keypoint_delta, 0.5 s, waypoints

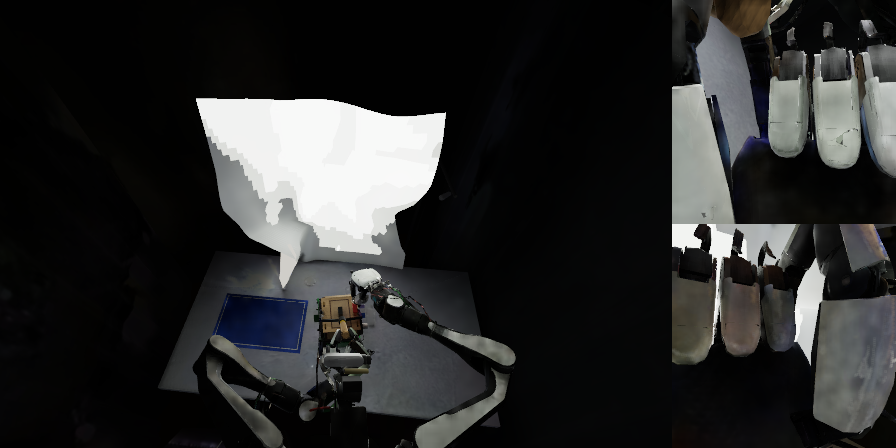R 68 1024 500, -75 65 -13, 14 -4 -99, 0, tips 44 85 65, 46 59 70, 26 76 6, 41 75 -7, 54 72 -21. L 35 958 351, -10 46 88, 99 -5 15, 18, tips 44 -93 68, 44 -48 68, 25 -71 7, 30 -78 -18, 50 -69 -22. Camera 1209, 0 77 64, 100 -1 0

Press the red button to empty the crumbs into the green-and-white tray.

R495489477523523508523524508t500500500 L500500500483501497518499503t499500500i500500500r500500500l500500500
